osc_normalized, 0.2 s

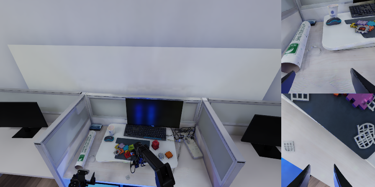R 353 -69 96, 14 14 -98, 61 -79 -2, 38. L 240 303 118, 96 3 -27, 1 -100 -7, 87. Camera -268 -144 1121, 86 9 -50, 10 -99 0

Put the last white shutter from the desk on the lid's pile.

[-0.172, 0.273, -0.150, -0.021, -0.006, 0.063, 0.15, 0.000, 0.000, 0.000, 0.000, 0.000, 0.000, -1.00]
